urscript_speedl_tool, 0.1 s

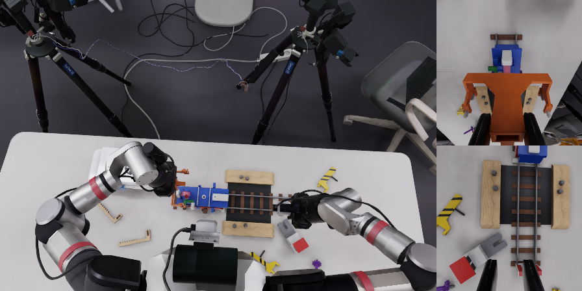R 254 1163 205, -38 92 9, 5 -8 100, 25. L -167 1116 298, 27 96 -1, 7 -1 100, 32. Camera 1358, -1 93 37, 100 1 0

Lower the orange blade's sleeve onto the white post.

speedl(in_tool([0.000, 0.000, 0.000, 0.00, 0.00, 0.00]), a=5) # right
rq_move(179) # right
speedl(in_tool([0.065, -0.008, 0.214, 0.02, 0.02, -0.01]), a=5) # left
rq_move(255) # left
